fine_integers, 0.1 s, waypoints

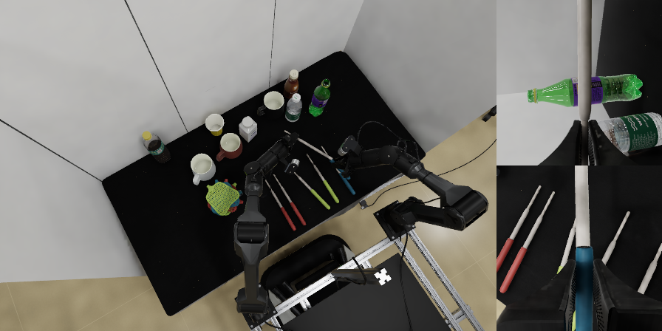R 262 -189 166, 40 48 -78, 45 -85 -29, 12. L 418 -106 184, 28 -93 -23, -6 22 -97, 4. Camera 85 254 1362, 26 -13 -96, -49 -87 -1
26235,-18860,16635,-25785,-5099,-7185,1250,41785,-10554,18386,-3370,23015,-18213,439

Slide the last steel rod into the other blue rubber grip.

26506,-19122,17410,-25923,-5150,-7349,0,41765,-10629,18464,-3335,23029,-18208,0
